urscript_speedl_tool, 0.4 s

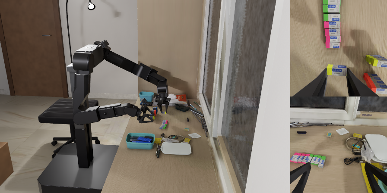R 45 708 1538, 94 34 -10, -9 -3 -100, 99. L 136 744 1729, 7 98 -17, -97 11 23, 33. Camera 813, 0 34 94, 100 0 0

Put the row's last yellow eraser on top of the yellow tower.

speedl(in_tool([0.000, 0.000, 0.000, 0.00, 0.00, 0.00]), a=5) # right
rq_move(3) # right
speedl(in_tool([0.008, 0.113, -0.020, -0.02, 0.00, 0.04]), a=5) # left
rq_move(196) # left
